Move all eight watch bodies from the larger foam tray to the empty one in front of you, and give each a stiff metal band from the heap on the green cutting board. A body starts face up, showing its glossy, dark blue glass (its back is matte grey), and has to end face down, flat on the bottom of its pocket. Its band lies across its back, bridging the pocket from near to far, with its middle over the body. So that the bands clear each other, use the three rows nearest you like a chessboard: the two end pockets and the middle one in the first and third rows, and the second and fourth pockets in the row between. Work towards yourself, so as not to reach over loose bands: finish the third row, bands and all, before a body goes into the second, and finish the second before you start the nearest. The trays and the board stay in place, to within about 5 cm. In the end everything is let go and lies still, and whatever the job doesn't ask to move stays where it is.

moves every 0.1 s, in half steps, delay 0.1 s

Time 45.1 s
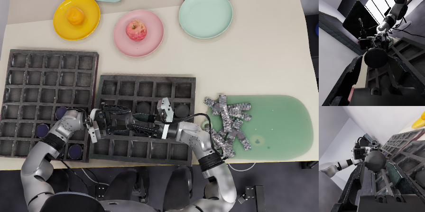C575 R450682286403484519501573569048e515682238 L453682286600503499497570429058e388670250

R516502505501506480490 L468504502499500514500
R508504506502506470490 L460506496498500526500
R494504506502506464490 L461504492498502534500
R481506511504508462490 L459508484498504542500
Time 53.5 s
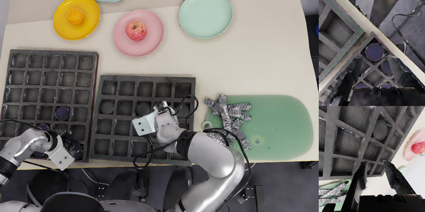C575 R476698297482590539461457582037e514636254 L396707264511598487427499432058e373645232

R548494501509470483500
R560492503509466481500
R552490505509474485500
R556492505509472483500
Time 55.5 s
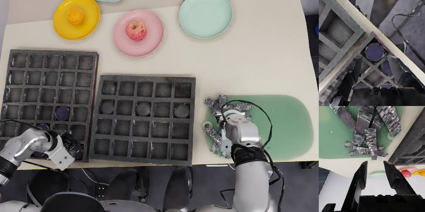C575 R521699294495592540400496497037e526635238 L396707264511598487427499432058e373645232

R506514504502490494500e504514502
R504516504502492494500
R501508510504492496500
R501496514508494498500
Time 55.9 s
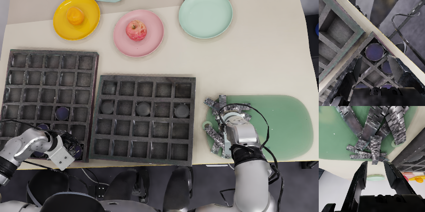C575 R521702293496592539400500491037e526637238 L396707264511598487427499432058e373645232

R503498510
R502496508
R504496506
R504496506
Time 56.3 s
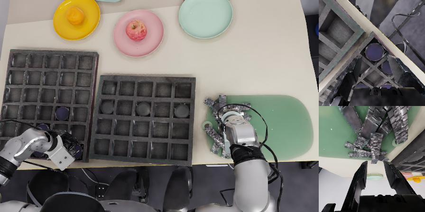C575 R521703294495592540401500489037e526637239 L396707264511598487427499432058e373645232

R504496506
R504496504
R504496504
hold
hold
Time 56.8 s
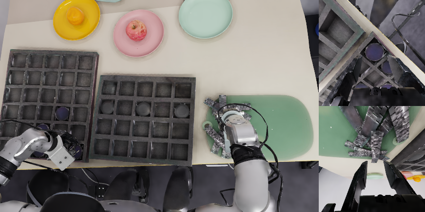C575 R521702294496591541401500489037e526637239 L396707264511598487427499432058e373645232

hold
hold
R496512504496500498500
R491522513492500496500
R493528510492500496500
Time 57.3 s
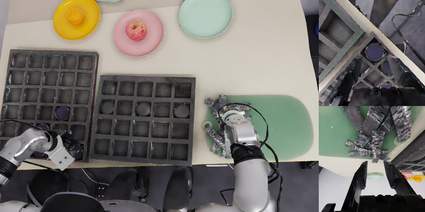C575 R521704295496592539401501488037e525637240 L396707264511598487427499432058e373645232

R498528506
R504526500
R500526502
R500518500
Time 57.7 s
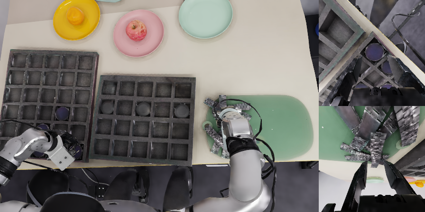C575 R521708296497593537401502488037e524639244 L396707264511598487427499432058e373645232

R500514500
R500508500
R500506500
R498504500498502500472
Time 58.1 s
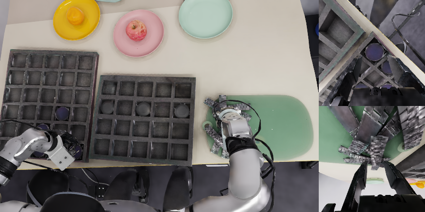C575 R521710296497593538401502488037e524640244 L396707264511598487427499432058e373645232

R500502498498502500472
R500504496498500500484
R500502496498500500489
R502502496498500500489
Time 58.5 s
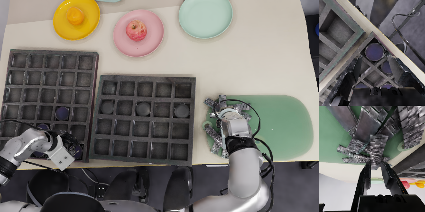C575 R520710296497593538401502488021e524640244 L396707264511598487427499432058e373645232

R502502496498500500489
R500482496
R500462498
R468442504502504500490
